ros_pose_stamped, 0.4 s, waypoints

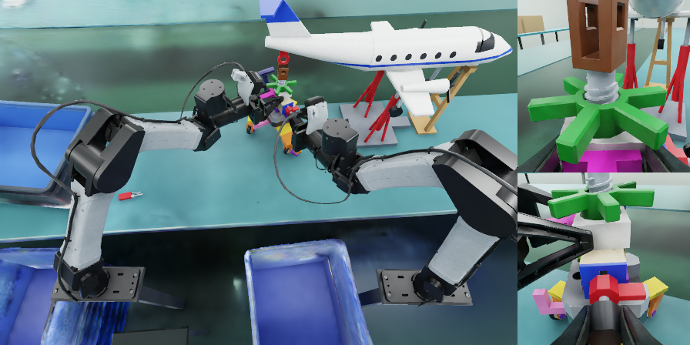R 406 -92 150, 87 46 -17, 46 -89 -5, 20. L 467 -37 179, 48 -88 1, -88 -48 -1, 48. Camera -85 -3 714, 49 1 -87, 1 -100 -1
right_pose: {position: {x: 0.4064, y: -0.0915, z: 0.1501}, orientation: {x: -0.745, y: -0.167, z: -0.623, w: 0.171}}
right_gripper: {position: 0.0201}
left_pose: {position: {x: 0.4674, y: -0.0366, z: 0.1791}, orientation: {x: 0.603, y: -0.362, z: 0.614, w: 0.359}}
left_gripper: {position: 0.0480}

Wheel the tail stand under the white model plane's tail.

right_pose: {position: {x: 0.3954, y: -0.0963, z: 0.1472}, orientation: {x: -0.750, y: -0.167, z: -0.618, w: 0.169}}
right_gripper: {position: 0.0181}
left_pose: {position: {x: 0.4769, y: -0.0291, z: 0.1798}, orientation: {x: 0.607, y: -0.353, z: 0.622, w: 0.347}}
left_gripper: {position: 0.0458}
